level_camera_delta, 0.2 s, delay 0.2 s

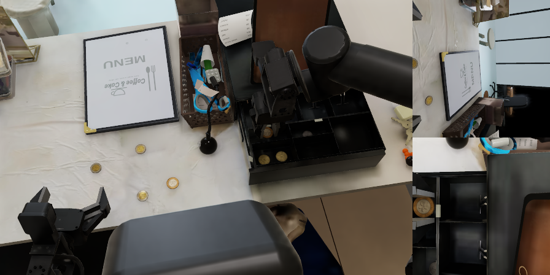R 121 805 463, 0 100 1, 99 0 15, 27. L -280 756 311, 1 27 96, 100 0 -1, 107. Camera 891, -2 88 48, 100 2 0

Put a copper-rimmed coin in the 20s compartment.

R501530499499500500473
